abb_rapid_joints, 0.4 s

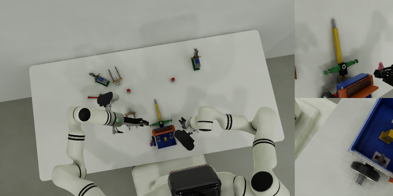R joints 49 97 -133 -101 57 86 -49, 254 -99 67, 1 13 -99, 87 49 7, 4. L joints -45 -87 103 64 -100 -93 -16, 305 88 203, -24 -65 -72, -9 -72 69, 25. Camera 222 81 1385, 16 -3 -99, -25 -97 -1
T_ROB_R: MoveAbsJ [49.5,97.1,-133.2,-100.8,56.6,86.2,-49.3], vmax, fine, tool0;
T_ROB_R: g_MoveTo 4.3;
T_ROB_L: MoveAbsJ [-45.3,-87.3,102.7,63.9,-99.8,-93.2,-15.8], vmax, fine, tool0;
T_ROB_L: g_MoveTo 24.6;

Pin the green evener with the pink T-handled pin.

T_ROB_R: MoveAbsJ [50.3,93.1,-132.0,-103.5,61.0,81.3,-65.6], vmax, fine, tool0;
T_ROB_R: g_MoveTo 0.0;
T_ROB_L: MoveAbsJ [-45.5,-87.4,102.8,63.8,-99.7,-93.2,-15.8], vmax, fine, tool0;
T_ROB_L: g_MoveTo 25.3;
